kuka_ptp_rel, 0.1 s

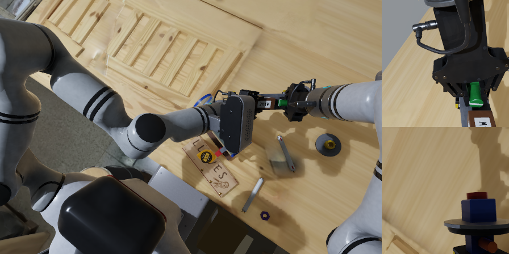R joints 80 68 -106 -48 -95 -100 264, 470 -171 259, 21 25 -94, -82 -49 -32, 18. L joints -111 -74 156 100 124 56 -232, 428 -113 265, 67 -42 -61, -74 -42 -53, 30. Camera 228 -95 763, 11 19 -97, 54 -84 -10

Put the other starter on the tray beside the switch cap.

R: PTP_REL {A1 -6.25, A2 -1.34, A3 2.64, A4 -8.73, A5 0.22, A6 4.02, A7 2.86}
R: GRIP(0.0)
L: PTP_REL {A1 -0.11, A2 0.05, A3 -0.14, A4 0.05, A5 -0.10, A6 -0.07, A7 0.04}
L: GRIP(0.0)
